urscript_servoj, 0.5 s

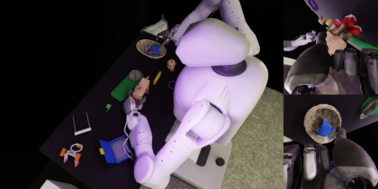R joints 130 -42 -84 102 -25 -41 -21, 472 -371 106, 24 19 -95, -61 79 0, 82, tips -61 -47 201, -60 -146 201, -25 -77 96, -5 -81 91, 14 -87 80. L joints 32 -54 22 97 -84 -24 9, 380 73 73, 8 -86 -50, 100 9 0, 80, tips -53 50 200, -54 144 199, -22 72 103, -2 75 100, 16 82 87. Camera 62 534 1045, 27 -43 -86, -85 -53 0
servoj([2.2713, -0.7334, -1.4665, 1.7778, -0.4433, -0.7233, -0.3715]) # right
rq_move(33) # right
set_thumb([-0.061, -0.047, 0.201]) # right
set_index([-0.060, -0.146, 0.201]) # right
set_middle([-0.025, -0.077, 0.096]) # right
set_ring([-0.005, -0.081, 0.091]) # right
set_little([0.014, -0.087, 0.080]) # right
servoj([0.5594, -0.9343, 0.3791, 1.6898, -1.4611, -0.4256, 0.1578]) # left
rq_move(38) # left
set_thumb([-0.053, 0.050, 0.200]) # left
set_index([-0.054, 0.144, 0.199]) # left
set_middle([-0.022, 0.072, 0.103]) # left
set_ring([-0.002, 0.075, 0.100]) # left
set_little([0.016, 0.082, 0.087]) # left

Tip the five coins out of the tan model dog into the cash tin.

rq_move(25) # right
set_thumb([-0.061, -0.048, 0.201]) # right
set_index([-0.059, -0.146, 0.201]) # right
set_middle([-0.026, -0.077, 0.096]) # right
servoj([0.5590, -0.9259, 0.3770, 1.6881, -1.4638, -0.4327, 0.1503]) # left
rq_move(148) # left
set_thumb([-0.048, 0.064, 0.200]) # left
set_index([-0.048, 0.130, 0.199]) # left
